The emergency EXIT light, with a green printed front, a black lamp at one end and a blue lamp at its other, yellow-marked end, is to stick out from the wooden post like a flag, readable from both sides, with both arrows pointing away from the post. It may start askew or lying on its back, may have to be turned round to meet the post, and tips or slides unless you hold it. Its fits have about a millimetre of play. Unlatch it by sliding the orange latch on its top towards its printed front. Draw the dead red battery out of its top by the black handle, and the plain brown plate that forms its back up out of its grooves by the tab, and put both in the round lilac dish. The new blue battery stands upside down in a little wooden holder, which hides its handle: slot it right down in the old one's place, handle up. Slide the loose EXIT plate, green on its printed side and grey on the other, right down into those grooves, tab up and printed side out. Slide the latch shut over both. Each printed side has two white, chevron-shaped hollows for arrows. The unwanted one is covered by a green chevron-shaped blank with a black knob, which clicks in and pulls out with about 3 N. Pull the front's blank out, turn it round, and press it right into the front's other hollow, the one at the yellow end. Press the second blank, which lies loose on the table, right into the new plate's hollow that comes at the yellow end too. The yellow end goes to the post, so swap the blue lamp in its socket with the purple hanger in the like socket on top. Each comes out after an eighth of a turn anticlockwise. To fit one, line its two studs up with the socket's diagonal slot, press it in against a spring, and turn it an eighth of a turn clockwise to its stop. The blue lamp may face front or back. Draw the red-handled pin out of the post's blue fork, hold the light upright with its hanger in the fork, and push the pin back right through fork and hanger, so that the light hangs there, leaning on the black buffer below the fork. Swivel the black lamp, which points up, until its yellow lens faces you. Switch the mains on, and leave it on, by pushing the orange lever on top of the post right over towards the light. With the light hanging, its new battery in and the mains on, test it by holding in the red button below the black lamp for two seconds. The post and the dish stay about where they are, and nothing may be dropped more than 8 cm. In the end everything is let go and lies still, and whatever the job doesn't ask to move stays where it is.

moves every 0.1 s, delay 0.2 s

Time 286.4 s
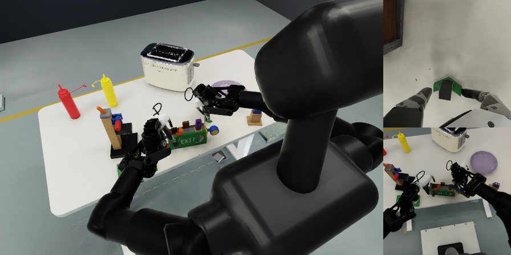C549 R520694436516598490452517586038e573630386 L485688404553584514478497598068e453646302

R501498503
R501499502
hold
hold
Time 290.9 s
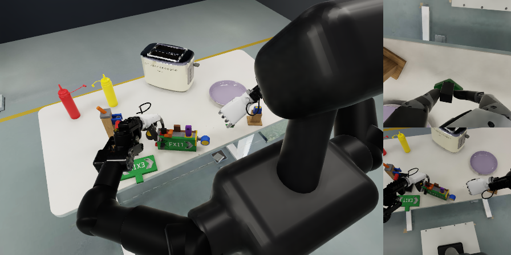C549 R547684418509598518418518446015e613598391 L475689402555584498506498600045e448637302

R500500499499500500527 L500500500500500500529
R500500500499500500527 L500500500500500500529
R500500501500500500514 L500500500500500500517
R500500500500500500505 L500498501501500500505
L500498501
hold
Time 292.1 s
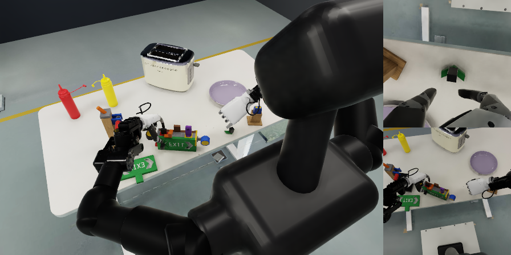C549 R547683418510598517418517446029e614598391 L474689402555584499506498600061e448637301

R497490500496512503500 L490483502
R499499502493518504500e504497498 L494489502
R499503503492522506500e504500498 L498495501
R501507503491524505500
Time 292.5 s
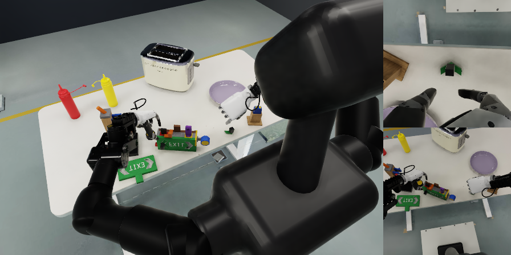C549 R546678417508599510411512456029e616595389 L471684402554584499506498600061e447634301

R500508502490524506500
R500507502490524506500
R500507502489525506500
R500507502490525506500
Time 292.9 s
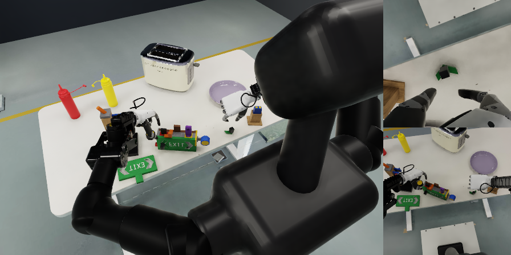C549 R546680419500600495401499490029e619597389 L471683403554584499506498600061e446634301

R500507501490525506500
R499507501489525506500
R500507501490524506500
R500507501490524506500
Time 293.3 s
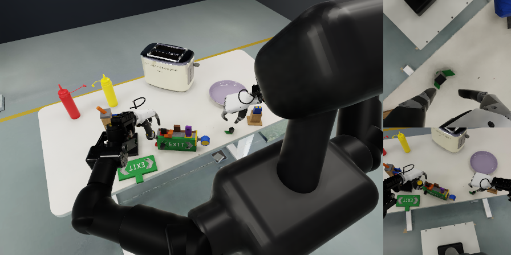C549 R546683420484597480406491533029e622600389 L471683403555584499506498600061e446634301

R499507501489525506500
R498507501490525506500e505515500
R498507501490524506500e504516500
R500508500489524506500
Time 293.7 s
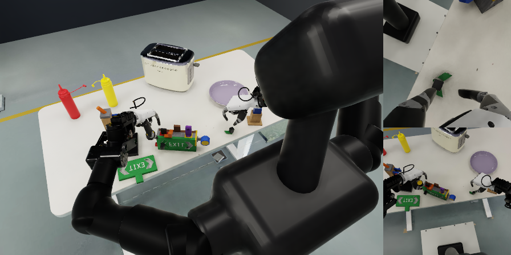C549 R545686421466591476426490567029e623604389 L471683403555584499506498600061e446634301

R499507501491523506500
R497506500492519505500
R497505499493516504500
R498502499496509503500
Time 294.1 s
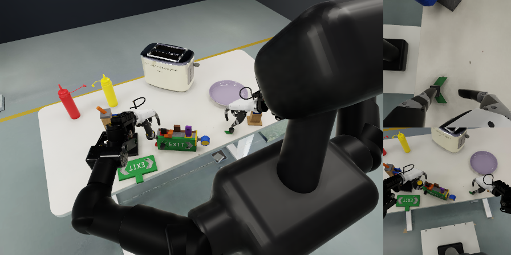C549 R546689421452585477451496587029e624608389 L471683403555584499506498600061e446634301

R499501498
hold
hold
hold
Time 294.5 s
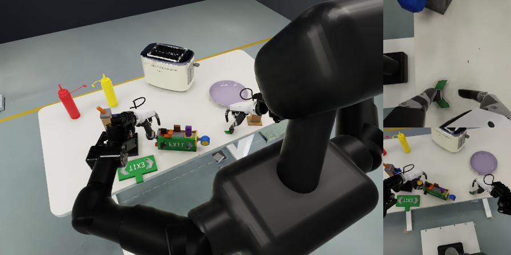C549 R545690421447582478461499592029e622610390 L471683403555584499506498600061e446634301

R497497497501504496500
R494496494500509492500
R493489490499507489500
R497484490499505486500
R502480498502498484500e454445495
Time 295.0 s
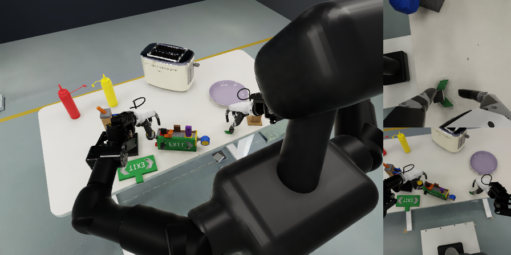C549 R545689417454587481472506596029e616605391 L471683403555584499506498600061e446634301

R503481501502491485500
R506495504500487486500
R505505507500483487500e480487496
R504512507501485489500e476491497
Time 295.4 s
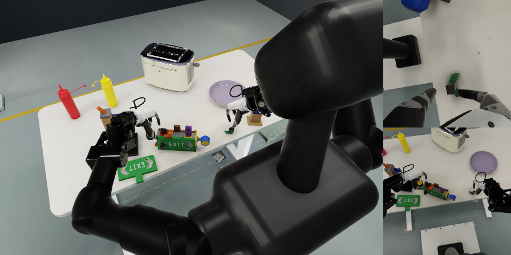C549 R546684417476595478464512593029e602591390 L471683403555584499506498600061e446634301

R500513508502486491500
R500509504500492495500
R501503502
R502501501
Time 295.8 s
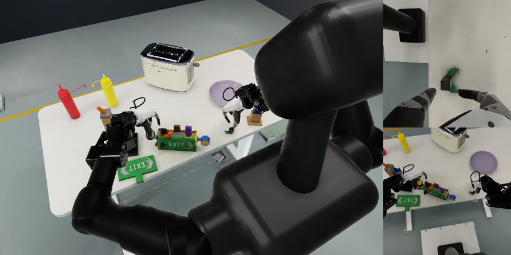C549 R547688419491597476450516585029e596589390 L471683403555584499506498600061e446634301

hold
hold
R501509499
R500516498
R501517497
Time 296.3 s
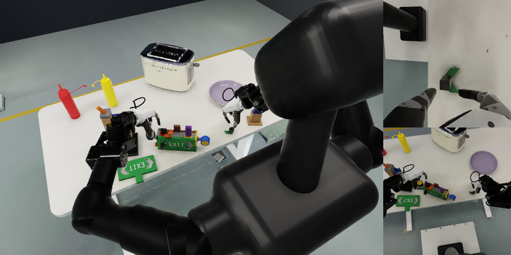C549 R547689419492597476449517585029e596590390 L471683403555584499506498600061e446634301

R501513497
R501507499e490500499
R501503500e491497498
R499499502
